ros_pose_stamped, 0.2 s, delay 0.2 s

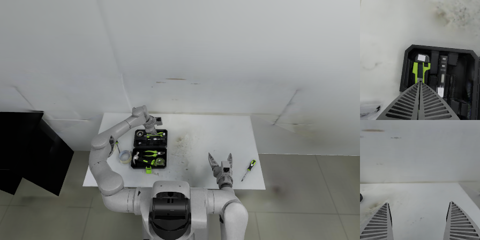R 348 -271 225, 92 -3 -39, -2 -100 2, 119. L 598 158 44, 12 -17 -98, -99 -14 -9, 0. Camera -181 -31 1353, 57 0 -82, 1 -100 1
right_pose: {position: {x: 0.3478, y: -0.2712, z: 0.2254}, orientation: {x: 0.834, y: -0.004, z: 0.552, w: 0.014}}
right_gripper: {position: 0.1191}
left_pose: {position: {x: 0.5982, y: 0.1580, z: 0.0437}, orientation: {x: 0.750, y: -0.653, z: 0.099, w: 0.025}}
left_gripper: {position: 0.0000}

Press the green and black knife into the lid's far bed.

right_gripper: {position: 0.1190}
left_pose: {position: {x: 0.5993, y: 0.1579, z: 0.0422}, orientation: {x: 0.749, y: -0.654, z: 0.101, w: 0.026}}
